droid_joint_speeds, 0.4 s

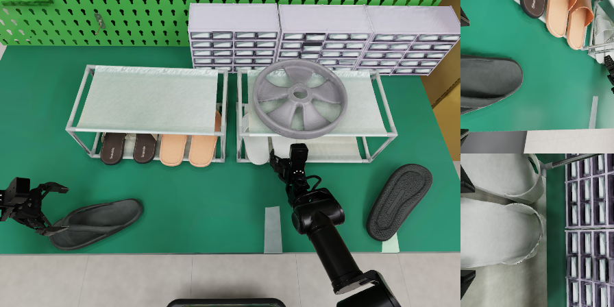R joints -23 -16 30 -62 -33 11 -16, 656 -195 27, 90 3 -43, 3 -100 0, 83. L joints -15 77 -39 -71 39 -17 -69, 397 445 142, 19 -70 -68, -97 -25 -2, 102. Camera 153 1 969, 46 0 -89, 2 -100 1

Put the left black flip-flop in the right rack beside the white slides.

[0.00, 0.00, 0.00, 0.00, 0.00, 0.00, 0.00, 0.20, -0.19, -0.29, -0.01, 0.68, -0.25, -0.37, -0.43, 0.02]
